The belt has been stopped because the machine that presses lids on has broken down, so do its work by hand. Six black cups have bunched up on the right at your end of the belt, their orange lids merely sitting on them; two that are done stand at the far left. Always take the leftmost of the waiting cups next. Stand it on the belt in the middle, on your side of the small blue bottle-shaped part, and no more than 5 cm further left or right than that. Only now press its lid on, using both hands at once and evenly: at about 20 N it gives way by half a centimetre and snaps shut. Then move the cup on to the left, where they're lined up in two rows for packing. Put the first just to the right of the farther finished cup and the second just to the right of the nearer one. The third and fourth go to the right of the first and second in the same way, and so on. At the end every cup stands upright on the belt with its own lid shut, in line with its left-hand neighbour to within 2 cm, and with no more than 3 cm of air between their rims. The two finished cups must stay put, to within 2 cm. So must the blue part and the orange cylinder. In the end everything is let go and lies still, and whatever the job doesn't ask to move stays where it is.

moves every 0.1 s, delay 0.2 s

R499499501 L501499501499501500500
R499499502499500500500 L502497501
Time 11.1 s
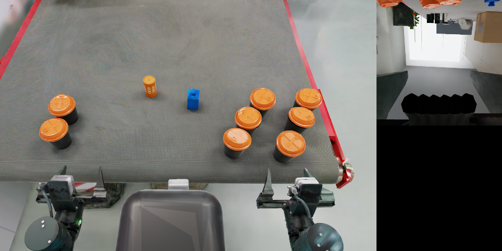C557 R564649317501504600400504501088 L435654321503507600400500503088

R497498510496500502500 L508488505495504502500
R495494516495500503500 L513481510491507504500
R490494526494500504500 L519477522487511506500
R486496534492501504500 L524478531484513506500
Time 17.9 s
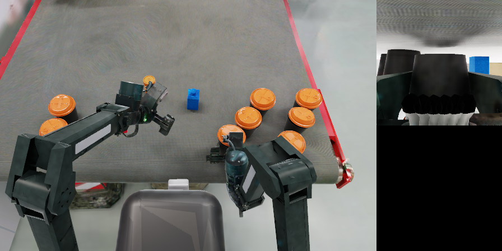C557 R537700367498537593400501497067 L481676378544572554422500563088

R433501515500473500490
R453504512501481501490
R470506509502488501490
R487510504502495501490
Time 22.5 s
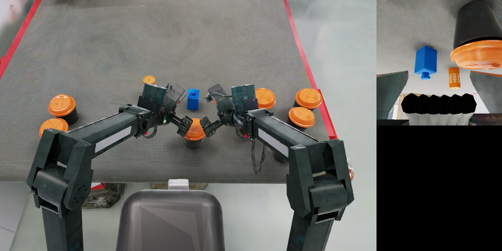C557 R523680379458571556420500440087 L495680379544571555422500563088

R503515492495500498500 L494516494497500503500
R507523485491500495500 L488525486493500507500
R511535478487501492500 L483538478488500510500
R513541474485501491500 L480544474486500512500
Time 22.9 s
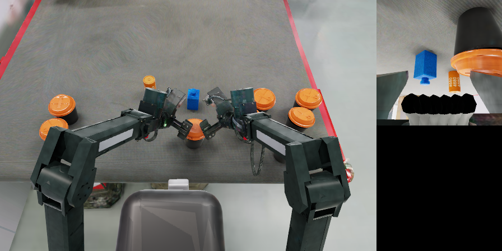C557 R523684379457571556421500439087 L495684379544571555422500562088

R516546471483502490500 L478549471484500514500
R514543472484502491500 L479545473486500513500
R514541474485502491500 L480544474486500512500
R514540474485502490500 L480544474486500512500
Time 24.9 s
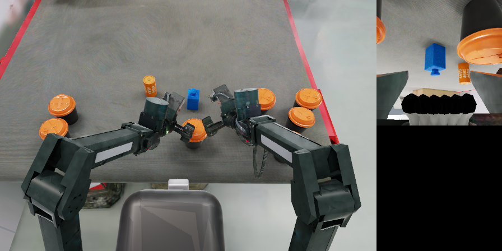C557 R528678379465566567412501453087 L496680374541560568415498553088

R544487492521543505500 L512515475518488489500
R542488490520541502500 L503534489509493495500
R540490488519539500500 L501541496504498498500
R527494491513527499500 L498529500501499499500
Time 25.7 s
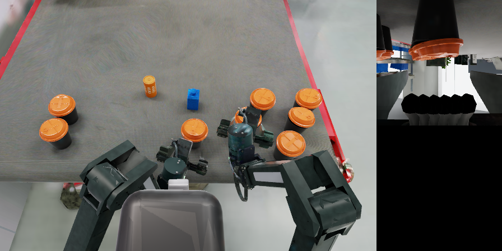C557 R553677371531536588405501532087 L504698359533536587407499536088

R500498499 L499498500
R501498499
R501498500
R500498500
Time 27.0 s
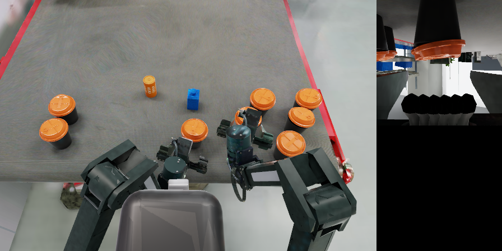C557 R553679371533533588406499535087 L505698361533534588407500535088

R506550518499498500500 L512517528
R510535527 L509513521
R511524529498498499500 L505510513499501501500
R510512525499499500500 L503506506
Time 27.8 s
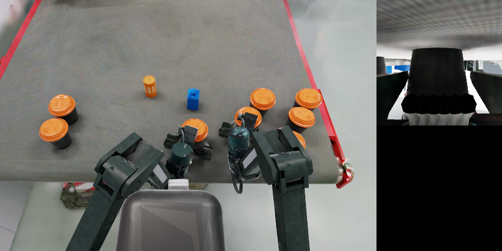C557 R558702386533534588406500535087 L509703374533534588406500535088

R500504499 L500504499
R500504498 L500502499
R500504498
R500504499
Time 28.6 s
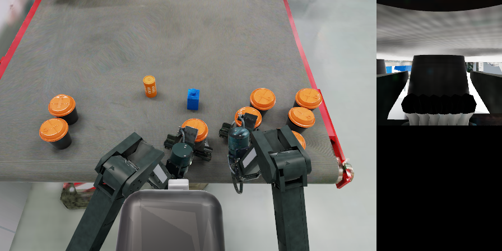C557 R559704386533535588406501535087 L509704374533535588407499536088

hold
R500500500500499500469 L500500500500499500469
R500500500500499500469 L500500500500499500469
R500500501500500501482 L500500500500499500481
R500500501500500501490 L499500500500500500491
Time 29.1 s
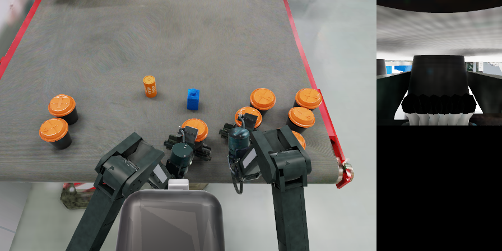C557 R559704386533535588406501535070 L509704374533535587407499536071

R500500501500500500490 L499500500500500500491
R500500500500500500490 L500500500500500500491
hold
R500501500 L500501500
R499495499499499500490 L498495500499499500490
R497489499498498500490 L497489500
R482483498500491500490 L484483506500494499490
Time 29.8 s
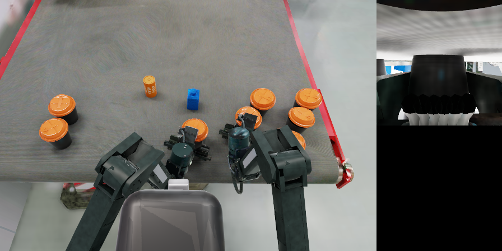C557 R559704386533535588406501534067 L509704374533536587407499536067

R468481497503485500490 L472480511502490498490
R445488492503476500490 L449487518502484498490
R431492488502470500490 L436494521502481499490
R425495485501467500490 L428497522501479499490
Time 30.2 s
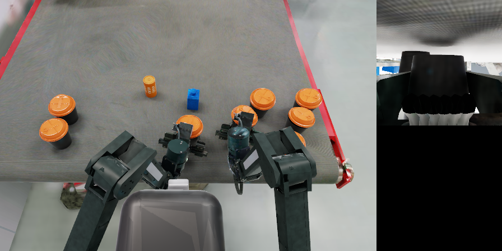C557 R551699384521536591402501522067 L502700376526536589404499529067

R425495484501466500490 L429496521501479499490
R430495485502469500490 L430495521501479499490
R433496485502471500490 L430496520501479500490
R453501490503480500490 L429497520501479500490
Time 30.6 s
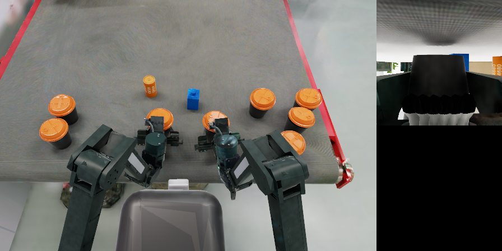C557 R524699378482537591402500481067 L475700383502537593400499503067

R472508495502488501490 L429497520501479500490
R491512498501496500490 L429498519501479500490
R497511500 L429500518500479500490
R498505500 L430500518500479500490
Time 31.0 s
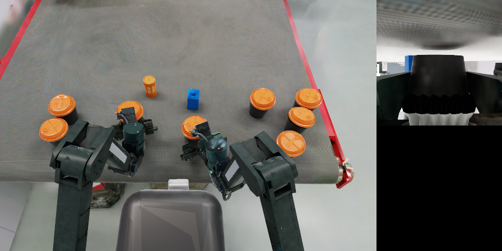C557 R508702374462536585409500459067 L447699390477536590403498475067

R498501500 L431500518500479500490
R498501499 L444502515501483500490
R498501499 L457504512502487500490
R498501499 L478510507501494500490
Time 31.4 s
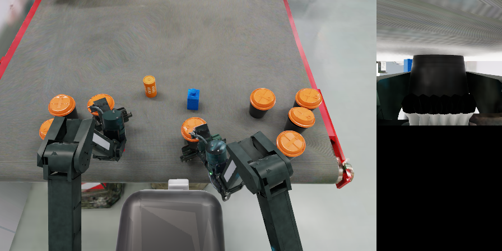C557 R508704374461535586409500459067 L421699397453535581413498451067

R498501499 L493514504
R499501499 L499511501
R499501499 L500505501
L501501502
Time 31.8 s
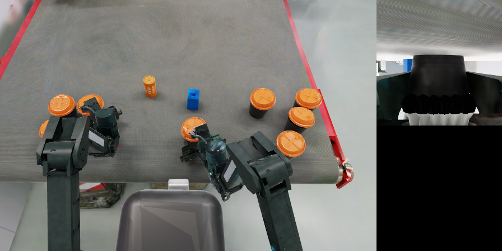C557 R508704374461534586409501459067 L412704399447535577417498444067

hold
hold
hold
R500501499499500500521 L501501500500500499522
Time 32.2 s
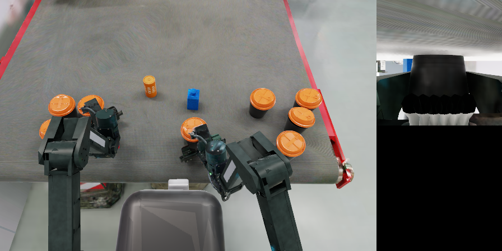C557 R508704374461534586409501458067 L413704399447535577417499444067

R500501499499500500521 L501501500499500499522
R500501500499500500514 L500501500499500500515
L500499501
R501498501
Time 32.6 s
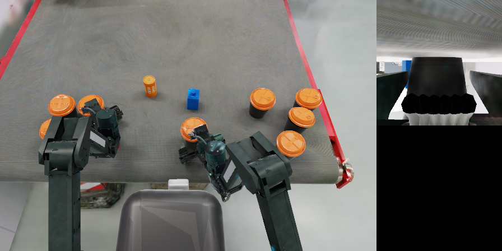C557 R507704374461535585409501458086 L413705399447535577417499444086

R501498501
R501498501
R503494496 L501497495501499500500
R505491492502501501500 L503493491502499500500
R511486478 L511487481502498500500
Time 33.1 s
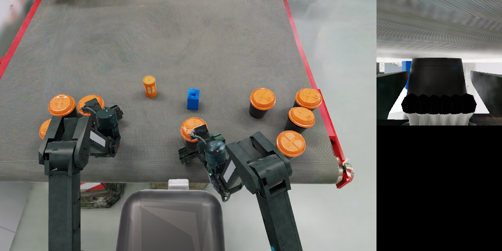C557 R508704373461536585409500458087 L413705399447536577417498444087

R516483466 L517483472501498500500
R513483472501500500500 L517473477499500500500
R509489482499500499500 L511465485499501500500
R505478491 L511453493498505499500
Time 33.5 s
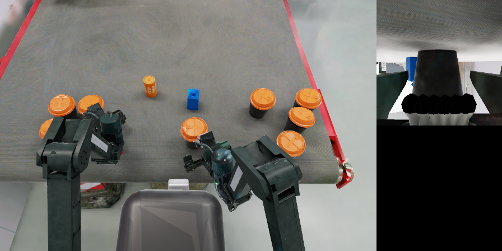C557 R512700364461536585409500458087 L418701391447536577417498444087

R503466496498500498500 L518448496496509499500
R501453500 L541461495493520497500
R500453499499500499500 L559478491490529496500
R501474500495497497500 L573497487486536497500
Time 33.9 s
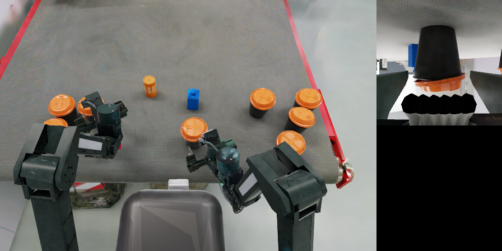C557 R514689361461536585409500458087 L424682389454538580413499451087

R501494501492494495500 L575502486486538498500
R511509513481489490500 L574504485486538500500
R519509526473484486500 L573503485486538501500
R523503534475485485500 L574500485487538502500
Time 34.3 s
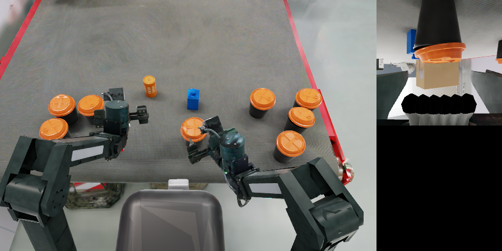C557 R514679363458543580411500454087 L451679385494553585400499494087

R520506531477486486500 L573500484487538503500
R512507518486491491500 L568502485488536505500
R506503508494496496500 L562503485490533506500
R499504502499497499500 L542502492495522504500
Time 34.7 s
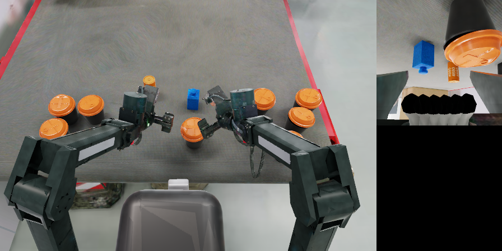C557 R522678378457568559419500441087 L479678381530566569409500540087

R499503504 L525501498499512501500
R499510503 L508509502500504500500
R500516502 L503515502
R501517498499500499500 L499516498499501501500
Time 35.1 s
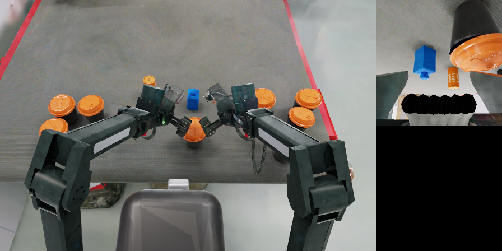C557 R523679379457571556421500439087 L494680379543571556421500562087

R502515495497500498500 L497514495498501502500
R506521490494500495500 L492520489494501506500
R510532483490500493500 L487531482490501509500
R513540477487501491500 L484540476487501511500
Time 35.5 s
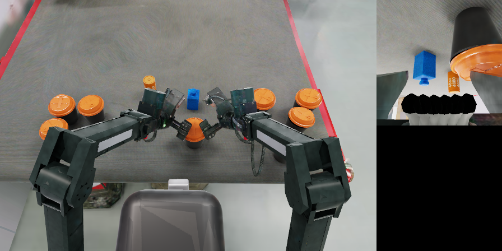C557 R523683379457571555421499439087 L494684379543572555422500562087

R516548471484501489500 L480549470484500513500
R514544473485501490500 L481544472485500512500
R514542474485501491500 L481543473485500512500
R513541474485501491500 L481543473485500512500
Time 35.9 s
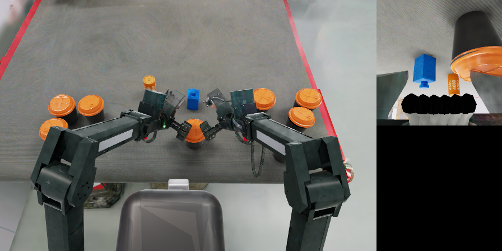C557 R523685378458572555421499439087 L494685378543572554422500563087

R513541474485501490500 L481543472486500512500
R513541474485501490500 L481543472486500512500
R513541474486501490500 L481543472485500512500
R513541474486501490500 L481543472485500512500
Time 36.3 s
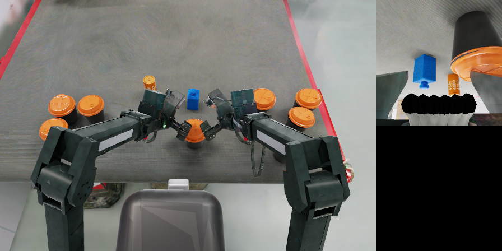C557 R523685378457572554421499439087 L494685378543572554422500563087

R513541474486501490500 L481543472485500512500
R513541474486501490500 L481543472485500512500
R513541474486501490500 L481543472485500512500
R507523485492501495500 L489523484491500507500
R500504496498500499500 L498504495498500501500
R500490500499501500500 L500492500501499499500
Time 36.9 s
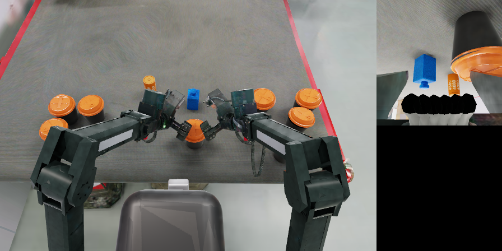C557 R523685378457572555421499439087 L494685378543572554422500563087

R500477503501502500500 L502480505503498498500
R510474511506511502500 L506476498511491493500
R519476518511519504500 L512474490519486487500
R536487520513531505500 L519481471525481483500
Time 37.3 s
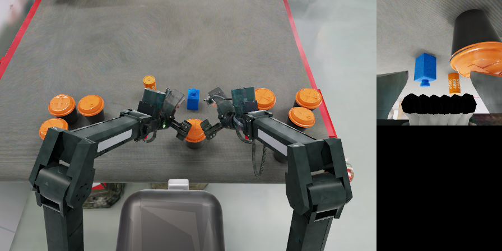C557 R524681379459572556419499441087 L494683378542571557420500560087

R548492521514540505500 L520484460529477481500
R554492522516544504500 L518500465524481485500
R554491521517545503500 L513514476518487489500
R554493520517545500500 L503532490509493495500
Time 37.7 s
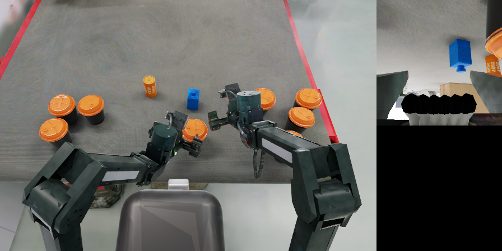C557 R537678384482561577403501477087 L501681364538545581410498543087

R553496516516545498500 L501540497504498497500
R548497514514541496500 L499528502502499498500
R544497512513537495500 L499515501501499499500
R529498509508524496500 L501500502
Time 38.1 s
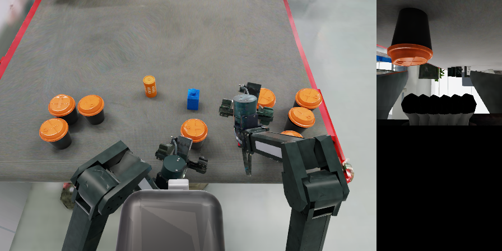C557 R556677391529545585405502532087 L504696358533536587407499536087

R515499505504513498500
R506498503502506499500 L499498501
R503501500501503499500 L499498501
R502502499 L499498501
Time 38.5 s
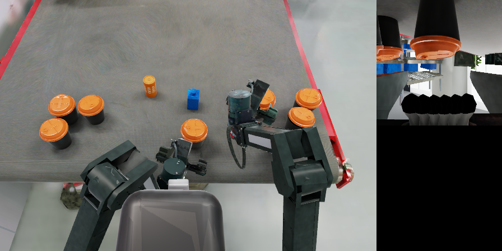C557 R566676395552535578417500556087 L504698359533536587407499536087

R501501500
R502501500
R502501499
hold
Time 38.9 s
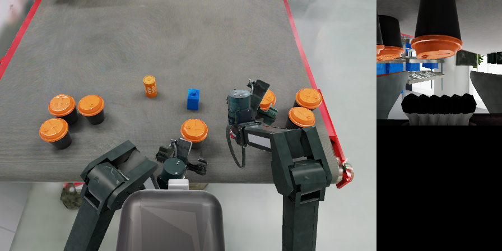C557 R566677395553535577418500557087 L504698359533535588407499536087

hold
hold
hold
R500505501 L502502502499501501500
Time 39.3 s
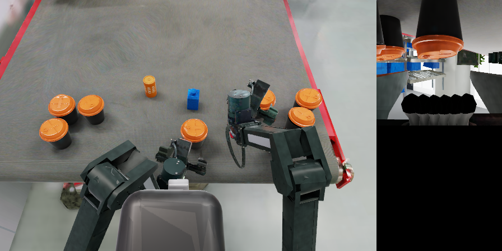C557 R566677395554535577418500558087 L504698359533535588406499535087

R499509502501500500500 L503504503
R500529503 L507510513
R500545504501499500500 L511515521
R506553509 L512516526
R512549516499498500500 L513515527499502502500
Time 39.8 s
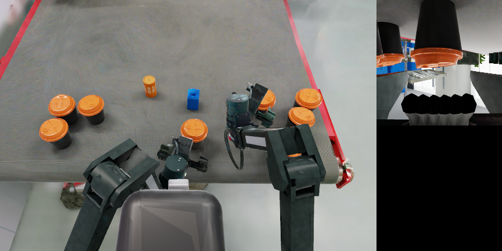C557 R566684396554534577418500558087 L505699363532534588406500535087

R518531524499499500500 L510511521
R519520527 L507508514499501501500
R516510523 L504505506
R513509516 L502504501
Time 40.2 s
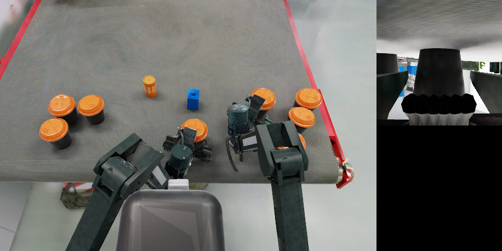C557 R571701402555535576418502558087 L509703373532534588406499534087

R506505509499499501500 L501503499
R502503504 L502503499
R499502501 L502503499
R499503501 L502503499
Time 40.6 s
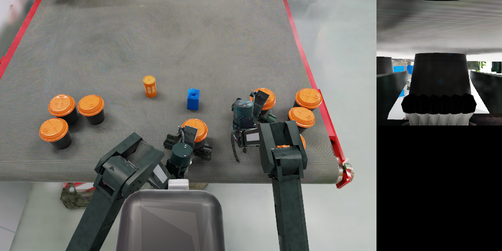C557 R576703408555534576419501558087 L509703374532535588406499534087

R499503501 L501502499
R500503500
hold
hold
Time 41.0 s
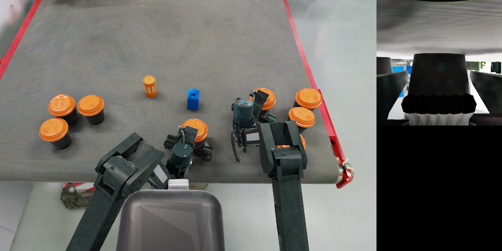C557 R575703408554535576418501558087 L509704374533535588406499535087

hold
hold
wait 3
R500500500501501500469 L500500500500500500469
R500500500501501500469 L500500500500500500469
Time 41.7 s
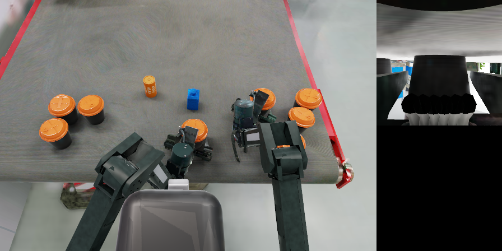C557 R576704408554535577418501557087 L509704374533535588406499535087

R500499500501501500482 L500500500500500500482
R500499500500500500491 L500500500500500500491
R500499500500500500491 L500500500500500500491
R500500500500500500491 L500500500500500500491
